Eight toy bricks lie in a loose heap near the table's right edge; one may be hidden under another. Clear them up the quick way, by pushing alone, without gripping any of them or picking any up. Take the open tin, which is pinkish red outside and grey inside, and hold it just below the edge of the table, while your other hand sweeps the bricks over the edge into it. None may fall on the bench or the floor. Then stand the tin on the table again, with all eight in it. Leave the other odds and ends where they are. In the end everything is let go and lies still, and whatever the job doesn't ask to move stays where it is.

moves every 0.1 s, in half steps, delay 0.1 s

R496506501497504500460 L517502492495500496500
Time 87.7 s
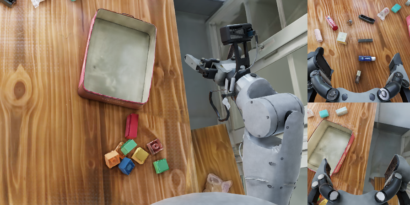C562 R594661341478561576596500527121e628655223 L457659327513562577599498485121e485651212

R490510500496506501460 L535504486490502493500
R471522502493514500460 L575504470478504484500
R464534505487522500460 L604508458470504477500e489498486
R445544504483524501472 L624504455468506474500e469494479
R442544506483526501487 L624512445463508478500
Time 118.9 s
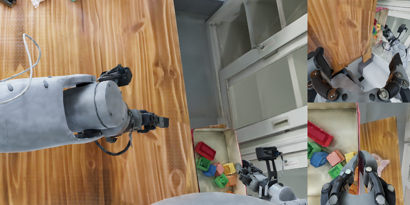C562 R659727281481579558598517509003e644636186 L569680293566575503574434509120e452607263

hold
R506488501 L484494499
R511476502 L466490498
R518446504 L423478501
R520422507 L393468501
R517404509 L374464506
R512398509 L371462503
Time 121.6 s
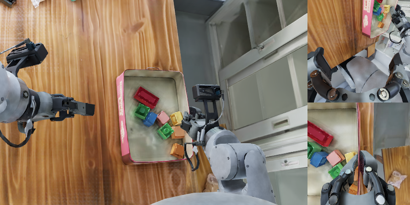C562 R599700311492580559600503509003e628648197 L523667293567575503574433508120e428588236

R497510502
R497502502
hold
hold
R498500501500500500533
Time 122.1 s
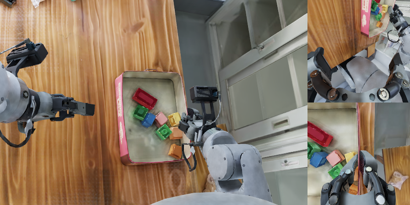C562 R599702311492580559600503509003e628648197 L523667293567575503574433508120e428588236

R498500501500500500533
R500500500500500500525
R500500500500500500507
hold
hold
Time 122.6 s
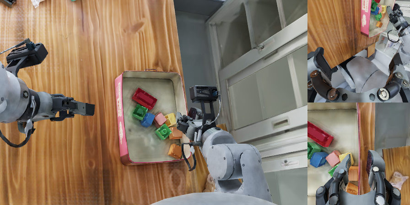C562 R598702312492580560600503509034e627648197 L523667293567575503574433508120e428588236

hold
R500484500
R500468500
R505436504
R512416506
R535406519
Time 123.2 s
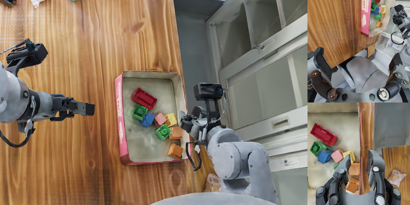C562 R598694311492581558599503510034e628649197 L523667293567575503574433508120e428588236

R555408526
R552430526
R537450519
R517476509
R509490506e514498505
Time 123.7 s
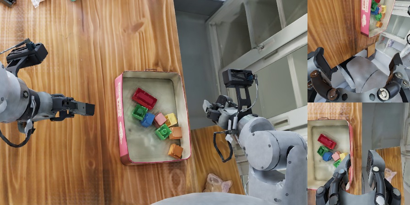C562 R607678315492580559599503509034e631650203 L523667293567575503574433508120e428588236

Re511498502
hold
hold
hold
hold
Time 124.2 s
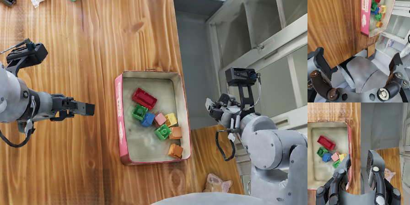C562 R608677315492580560600503509034e633650203 L523667293567575503574433508120e428588236

hold
hold
hold
hold
hold
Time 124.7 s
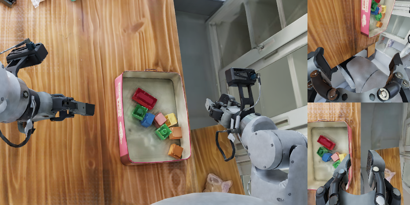C562 R608677315492580559600503509034e633650203 L523667293567575503574433508120e428588236

hold
hold
hold
hold
hold
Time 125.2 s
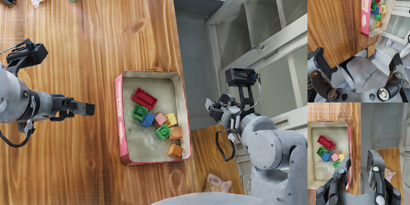C562 R608677315492580559600503509034e633650203 L523667293567575503574433508120e428588236

done
